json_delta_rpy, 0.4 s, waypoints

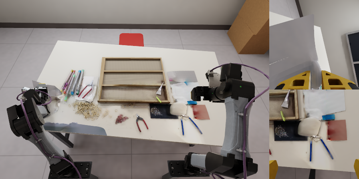R 273 -355 303, 45 2 -89, -2 -100 -3, 93. L 467 552 105, 93 29 -22, 29 -25 92, 9. Camera -109 -2 932, 55 -3 -83, -1 -100 2

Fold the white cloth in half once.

{"right": {"position": {"x": 0.0, "y": 0.0, "z": 0.1}}, "left": {"position": {"x": -10.1, "y": -1.4, "z": 35.2}, "rotation": {"roll": 3.7, "pitch": -8.9, "yaw": -1.5}, "grip": 0.06}}
